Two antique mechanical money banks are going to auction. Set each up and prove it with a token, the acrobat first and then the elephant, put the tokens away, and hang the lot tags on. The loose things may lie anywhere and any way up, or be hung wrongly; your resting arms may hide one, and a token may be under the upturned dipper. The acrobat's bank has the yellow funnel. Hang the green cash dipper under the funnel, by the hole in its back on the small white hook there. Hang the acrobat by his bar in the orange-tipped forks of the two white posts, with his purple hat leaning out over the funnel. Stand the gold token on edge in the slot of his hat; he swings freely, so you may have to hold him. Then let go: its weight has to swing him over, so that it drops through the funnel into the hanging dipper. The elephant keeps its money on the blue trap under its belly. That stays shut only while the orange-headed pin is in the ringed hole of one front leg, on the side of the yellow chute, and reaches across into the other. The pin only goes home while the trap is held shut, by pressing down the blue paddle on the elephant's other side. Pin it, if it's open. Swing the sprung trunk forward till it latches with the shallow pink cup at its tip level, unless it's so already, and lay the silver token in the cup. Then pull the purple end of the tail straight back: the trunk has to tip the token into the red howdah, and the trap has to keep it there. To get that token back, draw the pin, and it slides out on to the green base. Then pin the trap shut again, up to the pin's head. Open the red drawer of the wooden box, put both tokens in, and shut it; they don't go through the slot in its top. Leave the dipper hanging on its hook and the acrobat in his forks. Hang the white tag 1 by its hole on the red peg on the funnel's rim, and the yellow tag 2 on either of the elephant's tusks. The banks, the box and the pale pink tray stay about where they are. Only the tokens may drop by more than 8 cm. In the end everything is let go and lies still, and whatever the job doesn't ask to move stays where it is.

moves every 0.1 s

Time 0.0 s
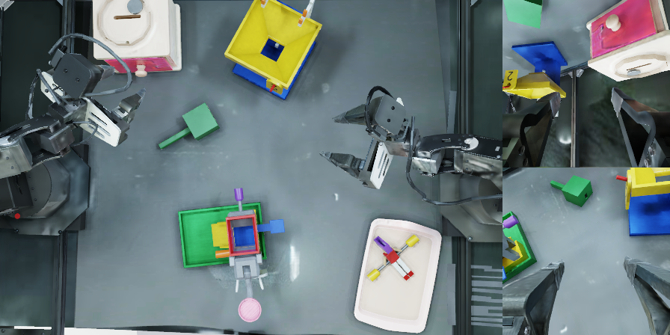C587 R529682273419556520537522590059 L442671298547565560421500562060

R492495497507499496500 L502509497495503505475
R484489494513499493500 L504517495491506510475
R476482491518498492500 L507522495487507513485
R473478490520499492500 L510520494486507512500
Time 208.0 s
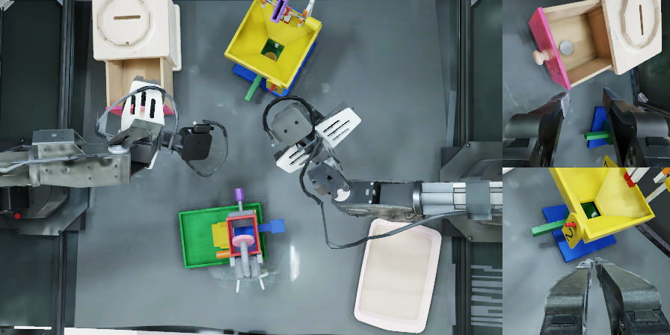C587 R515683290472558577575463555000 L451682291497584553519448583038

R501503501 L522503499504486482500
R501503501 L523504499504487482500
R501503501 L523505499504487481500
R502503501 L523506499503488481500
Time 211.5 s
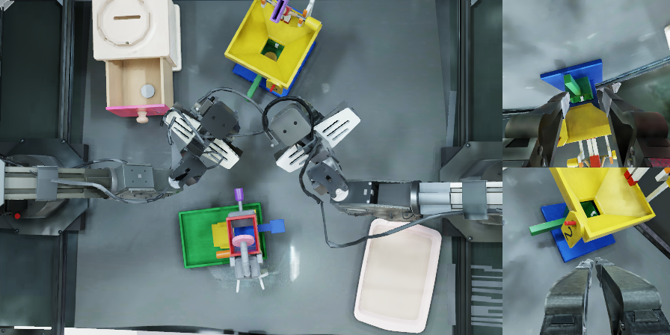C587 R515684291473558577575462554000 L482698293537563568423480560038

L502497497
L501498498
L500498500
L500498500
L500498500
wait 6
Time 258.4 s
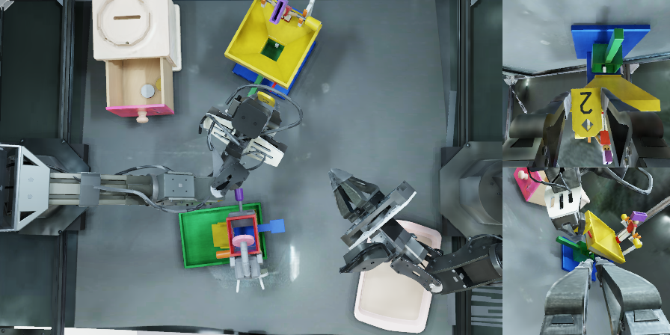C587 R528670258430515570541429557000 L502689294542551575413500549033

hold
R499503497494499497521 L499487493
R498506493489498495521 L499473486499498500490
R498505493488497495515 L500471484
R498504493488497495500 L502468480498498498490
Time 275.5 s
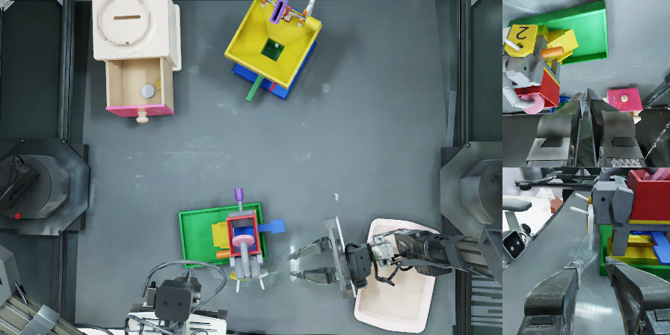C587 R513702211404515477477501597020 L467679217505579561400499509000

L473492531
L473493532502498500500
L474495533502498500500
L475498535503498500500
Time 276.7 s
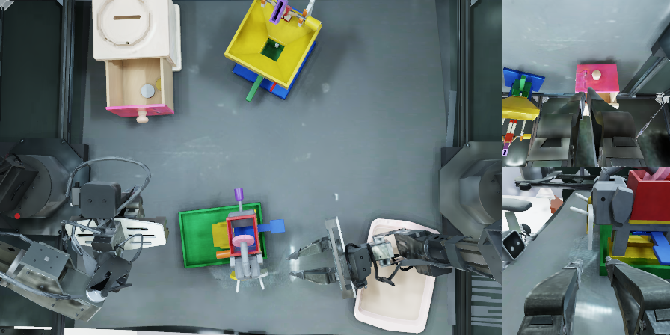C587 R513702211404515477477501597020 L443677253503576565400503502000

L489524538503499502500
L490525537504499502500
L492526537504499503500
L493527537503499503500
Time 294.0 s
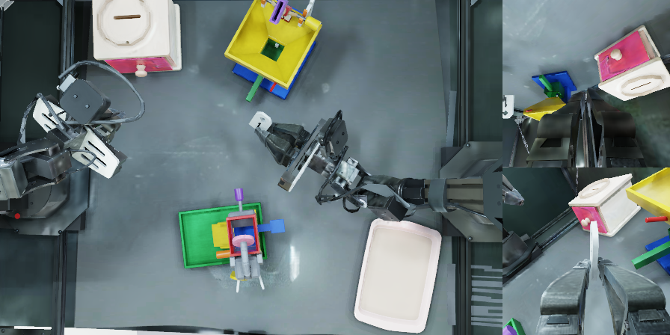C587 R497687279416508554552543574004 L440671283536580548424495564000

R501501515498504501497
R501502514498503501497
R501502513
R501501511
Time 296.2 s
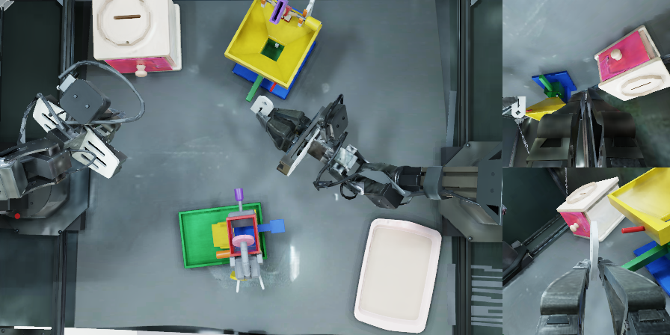C587 R498689286418509557554545571004 L440671283536580548424495564000

R504502509
R504503509
R505504509
R506504510
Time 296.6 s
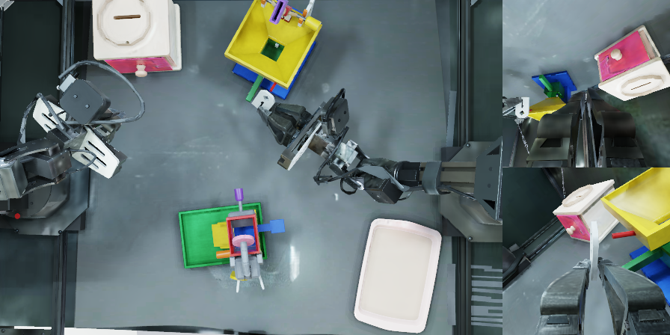C587 R498689289419508558555546570004 L440671283536580548424495564000

R506503507
R505503504
R503503501
R503503501
R503502501
R503502501
R503502501
R503502501
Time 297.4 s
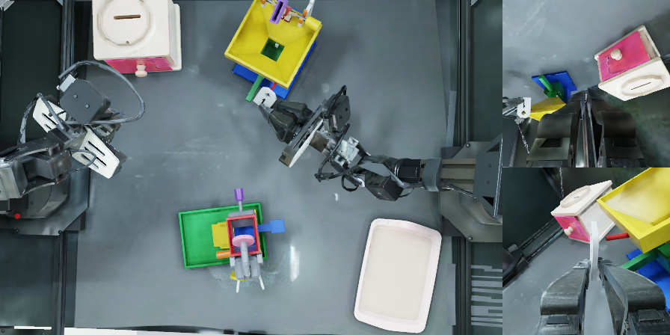C587 R499689290419508558555546570004 L440671283536580548424495564000

R503502501
R502501501
hold
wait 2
R502502503
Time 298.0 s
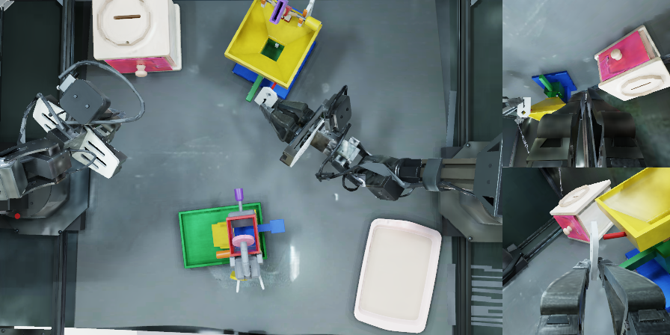C587 R499690290419508558555546570004 L440671283536580548424495564000

R504504506
R505505508
R505505508
R504504507
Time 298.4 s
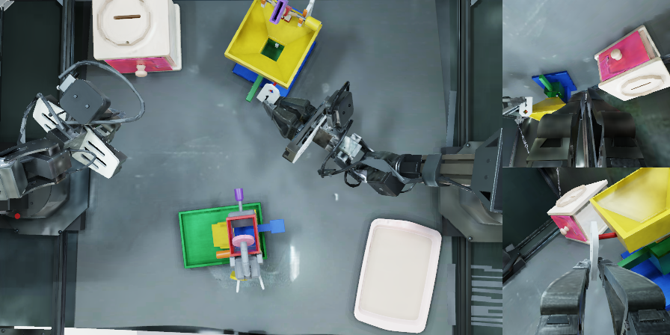C587 R501691292419508558555546570004 L440671283536580548424495564000

R504504507
R504505507
R503504505
R502503503
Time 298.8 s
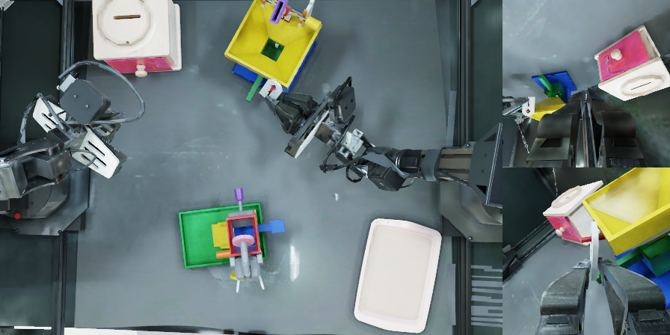C587 R502692295419508558555546569004 L440671283536580548424495564000

R501502501
hold
hold
hold
hold
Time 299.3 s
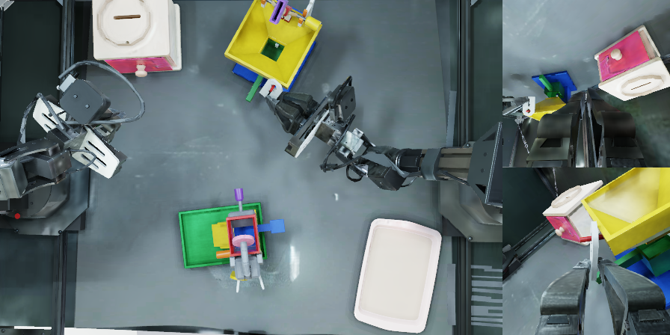C587 R502692295419508558555546570004 L440671283536580548424495564000

R501501500500500499517
R501501500500500499517
R500500500500500500513
hold
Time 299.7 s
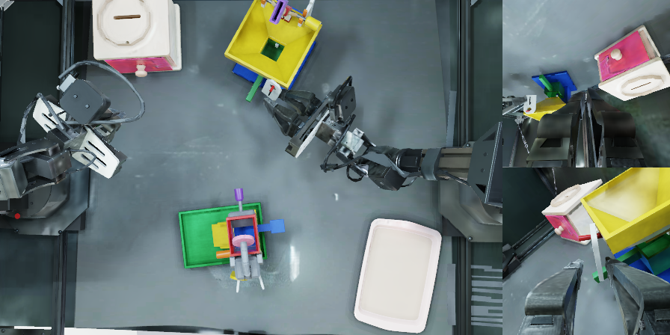C587 R502693295419509558555546570020 L440671283536580548424495564000

hold
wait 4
R508499494
R517498488
R521494482
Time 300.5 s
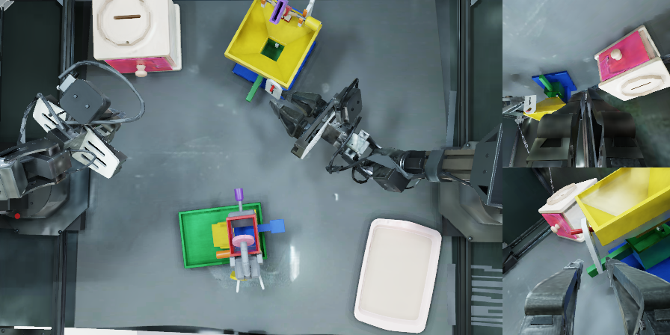C587 R506693294420510559557545569020 L440671283536580548424495564000

R521490478
R520485473
R520480468
R515482473
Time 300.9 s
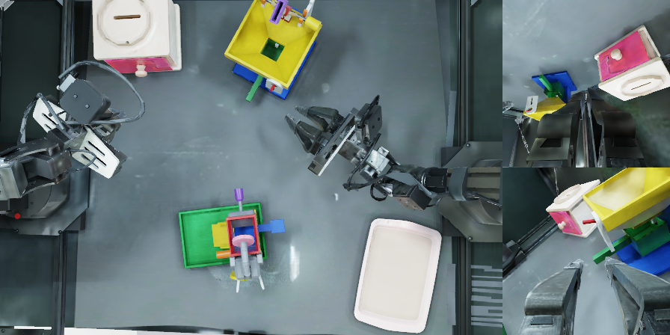C587 R513689285420509559556546569020 L440671283536580548424495564000

R514482474
R515483477
R514484475
R510488479
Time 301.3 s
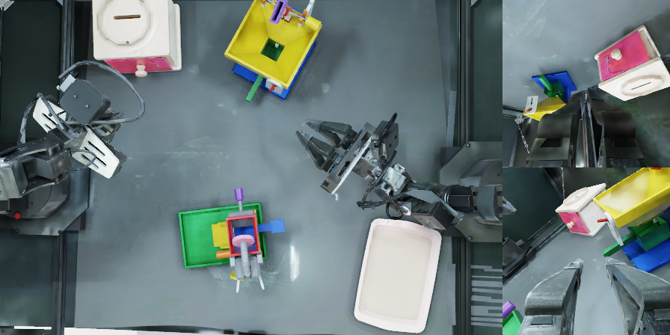C587 R518684278420508559555546569020 L440671283536580548424495564000

R509491483
R508492486
R506493486
R505495488
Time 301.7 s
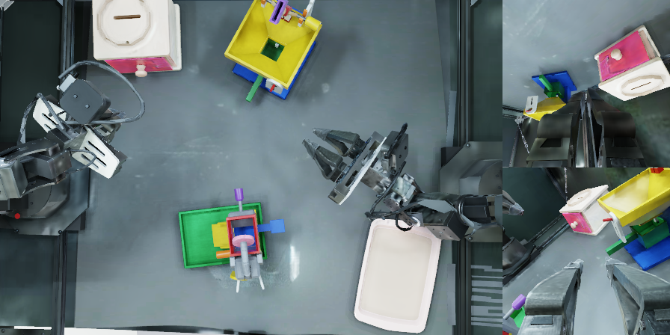C587 R520681274420508559556546569020 L440671283536580548424495564000

R505496490
R504496490
R504496490
R504496490
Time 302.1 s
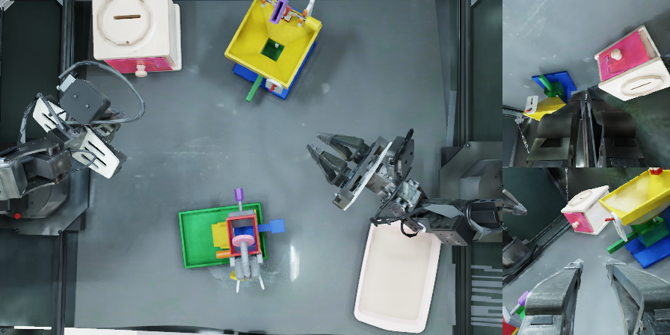C587 R522679272420508559556546569020 L440671283536580548424495564000

R503498492
R501499494
R500500495
R500500496
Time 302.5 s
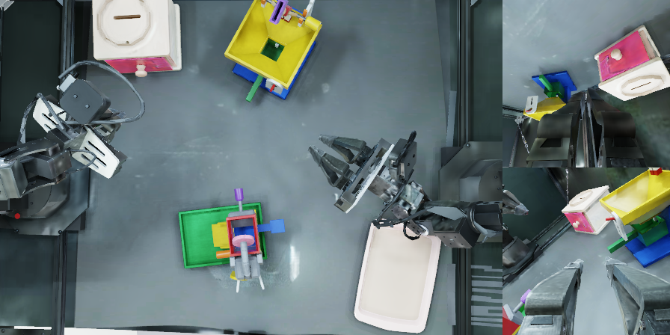C587 R522679271420508559556546569020 L440671283536580548424495564000

R499499496
R499499496
R500500496
R500500496
R500501496
R499500496
R499500496
R500501496
R499500496
R499500496
R499500496
R499500496
R499500496
R500501497
R500500498
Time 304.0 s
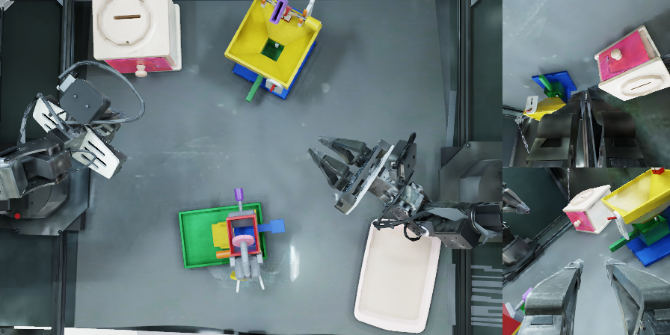C587 R522679270420508559555546569020 L440671283536580548424495564000

hold
hold
hold
hold
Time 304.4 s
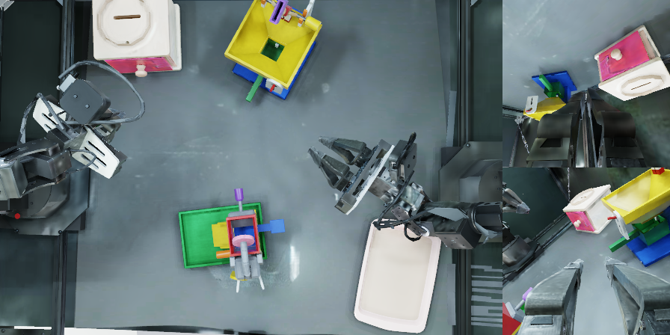C587 R522679270419508559555546569020 L440671283536580548424495564000

hold
hold
hold
hold
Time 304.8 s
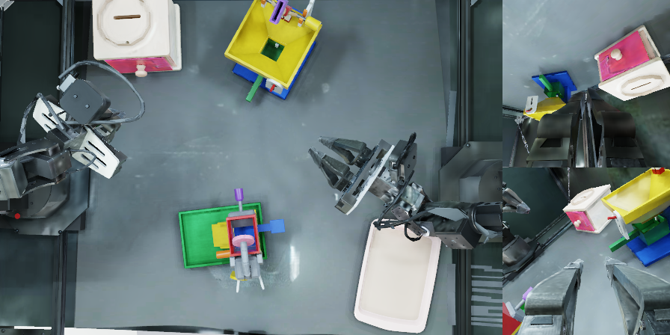C587 R522679270419508559555546569020 L440671283536580548424495564000

done
